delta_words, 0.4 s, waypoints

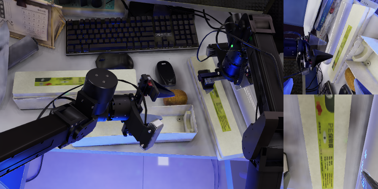R 289 752 456, 1 100 -3, 98 0 20, 85. L 105 672 353, 92 33 23, -24 91 -35, 76. Camera 848, 7 87 49, 100 -8 0

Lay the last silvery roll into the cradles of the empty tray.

R right 28 down 4 near 3 tipaway 6 tipleft 3 close 7 L away 1 tipaway 0 close 1
